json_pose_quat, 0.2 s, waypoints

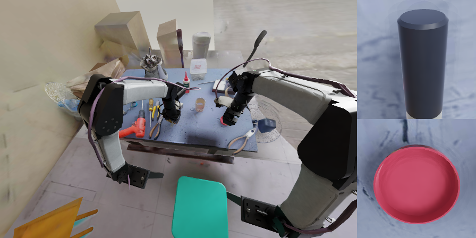R 382 -147 65, -1 2 -100, 93 -36 -1, 76. L 318 158 21, -15 -2 -99, -16 -99 4, 15. Camera 60 -2 568, 45 21 -87, 23 -97 -12
{"right": {"position": [0.382, -0.147, 0.065], "rotation": [0.010, -0.825, -0.565, -0.003], "gripper": 0.076}, "left": {"position": [0.318, 0.158, 0.021], "rotation": [0.016, 0.994, -0.081, -0.073], "gripper": 0.015}}

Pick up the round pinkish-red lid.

{"right": {"position": [0.379, -0.149, 0.071], "rotation": [-0.001, -0.822, -0.569, -0.001], "gripper": 0.078}, "left": {"position": [0.320, 0.161, 0.016], "rotation": [-0.004, 0.994, -0.088, -0.072], "gripper": 0.000}}
